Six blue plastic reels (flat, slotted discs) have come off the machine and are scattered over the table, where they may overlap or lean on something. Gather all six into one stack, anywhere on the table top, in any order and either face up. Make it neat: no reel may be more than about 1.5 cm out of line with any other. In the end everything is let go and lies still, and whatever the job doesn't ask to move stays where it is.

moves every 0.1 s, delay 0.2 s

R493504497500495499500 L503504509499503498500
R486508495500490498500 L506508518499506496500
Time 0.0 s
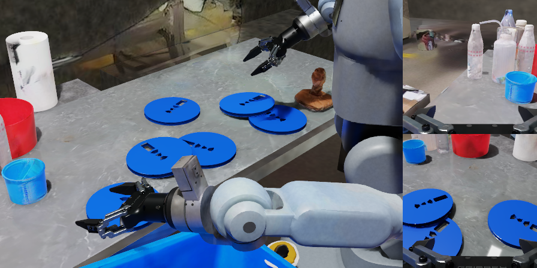C529 R531636586419558487485501599104e673597562 L450640434413528540542498591104e605629412

R479513493500485496500e480499563 L508510527498509495500
R475517492500483495500e472496574 L508511531497511495500
R474519492501482495500 L509512533497512494500
R474519491501481495500 L509513533497512494500
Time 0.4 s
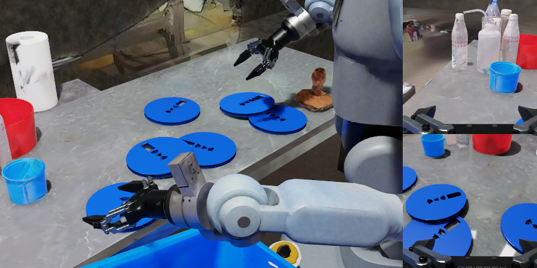C529 R523641583426562472466502594104e666597579 L453644444420535549552497585104e603628409

R484511496500489498500 L505508519498507497500
R483510497500490498500e471487540 L505508519498506496500e491494486
R478515490501484496500e455481554 L509512527496509495500e485492482
R483511499503489497500 L506507520497507497500
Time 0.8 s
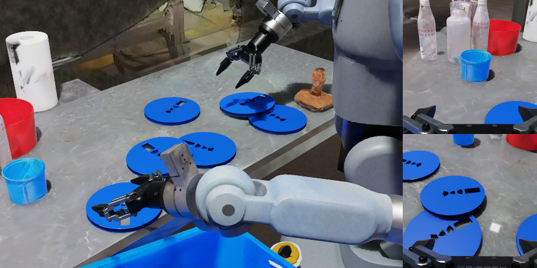C529 R515647578437565457447504585104e652595601 L456648454430542558562496579104e599626404

R485512497501489497500 L506509520498507496500
R479515490501484496500 L508513526496510495500
R482509498502490498500e462485527 L505508519497507497500
R482510498502490498500e460487522 L505507520497507497500
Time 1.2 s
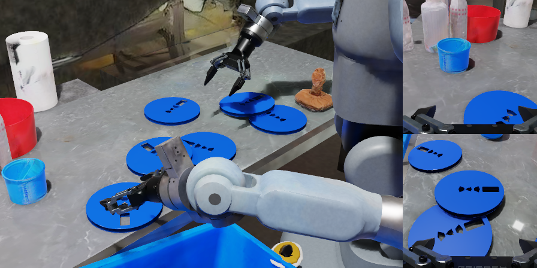C529 R507652575450569447430504571104e636590615 L460652465440549564571495570104e594624400

R479516492502484496500 L508512527496510495500
R482510499502489498500 L505507520498507497500
R480509500502490498500 L505508519497507498500e483493491
R478515494503484497500 L508513526495509496500e476492490
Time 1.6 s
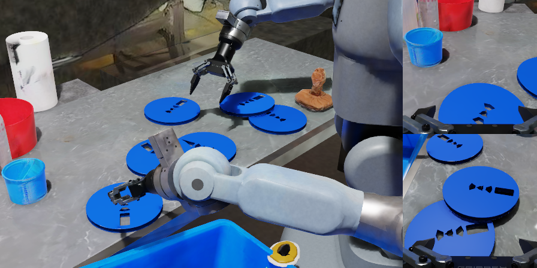C529 R499656573461571442420505559104e617589623 L462655473449553568578494563104e586623398

R479508497502490499500 L505508520496507497500
R479508497502490499500 L506508521497508497500
R478513494503485498500 L508513525495510496500
R480508495502490499500 L505508520496507498500
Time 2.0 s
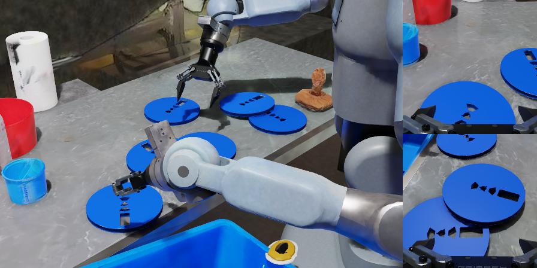C529 R493661571476575438410506543104e601593621 L465660482460559570584494554104e579621396

R480508498502490499500 L505508521496507498500
R478514496504485498500e448498489 L509513527495510496500
R480510494502489498500e458494493 L506508524497508497500e476495502
R482509499503490498500 L505508523496507498500
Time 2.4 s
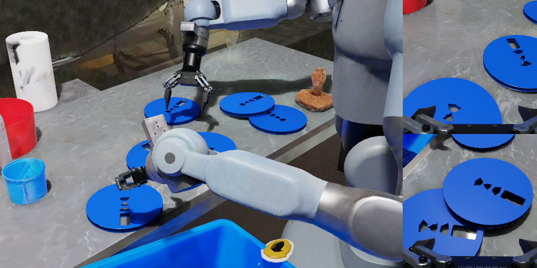C529 R485666567490577437403507524104e584597617 L469664492472566570590493543104e570620397

R480513498504487498500 L508513526494510497500
R481510493502489499500 L507509525496509498500
R482509497502490499500e462487487 L506509525495508498500
R483511500504489499500e460483486 L508512525494509497500
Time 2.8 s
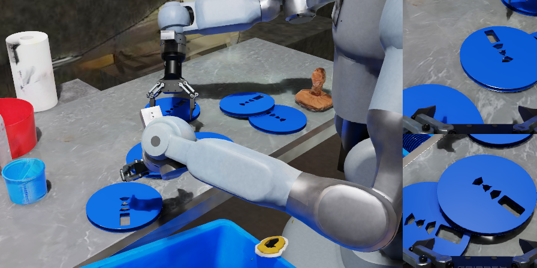C529 R477669564502580440401508507104e566595611 L471668502482570569594492532104e560619400

R483509497504490499500 L507509527496509498500
R489506499502494499500 L503507517497506499500
R493505502501496500500 L503506513497505499500
R495504503501497500500e487487497 L503505513497504499500
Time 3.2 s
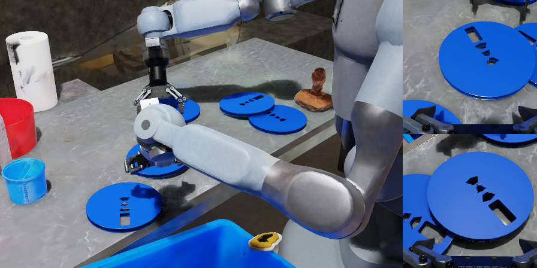C529 R472673562511582443401509493104e553591605 L474672511492575565597491522104e551618406

R495503500501498500500e487485499 L503504513498504499500
R496503502502498500500 L503504510498503499500
R497502500501498500500 L501503507498502500500
R498501499 L502502507499502500500
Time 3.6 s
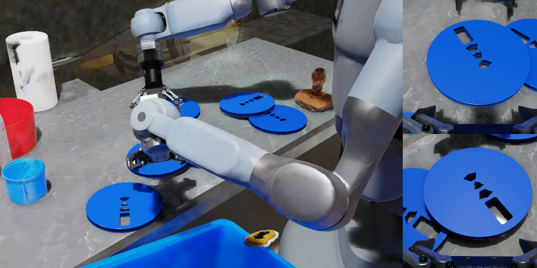C529 R470675563513583445401509490104e548588603 L476674515496578563598491517104e547617409

R498501500501499500500 L502502506499502499500
R498501501501498499500e491488499 L502503506499502499500
R498501499e489487498 L501502506499502500500
R497501503 L501502505
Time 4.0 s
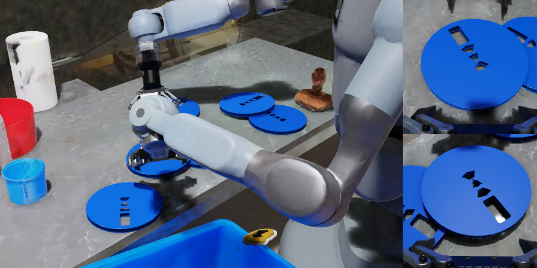C529 R470675562515582445401510487104e546587601 L476675517499579562598490515104e545617411

R499501502 L500500503
Le496497498
Le496496498
L499501498
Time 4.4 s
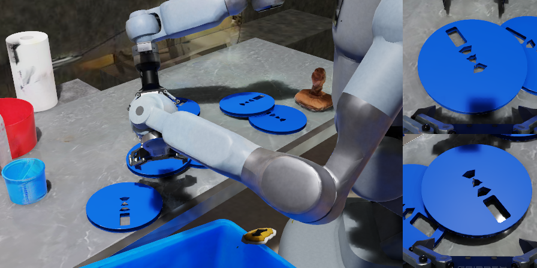C529 R469675563515583446401510487104e544584601 L477675519499579562599490514104e544616412

hold
hold
hold
hold
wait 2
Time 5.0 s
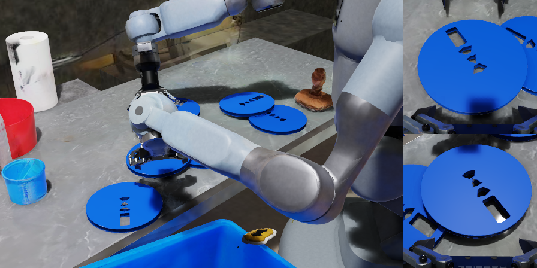C529 R469675563515583446401510487104e544584601 L477675519499579561599490514104e543616411

R500504498500499500467 L499505499500501500467
R500509496500499500467 L498511497500501500467
R501511496500500500475 L498514496500500500476
R502512498501500500492 L500514498500499500493
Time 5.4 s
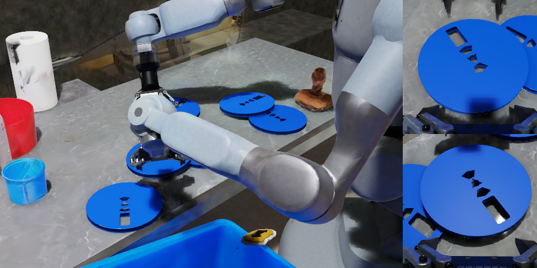C529 R468676561515583446401509486078e544585600 L476677518499579561599491513077e544616411

R503510500e497496499 L502512500
R502507500e496494500 L503508501
R502504501 L501503504
R501501497 L501502507
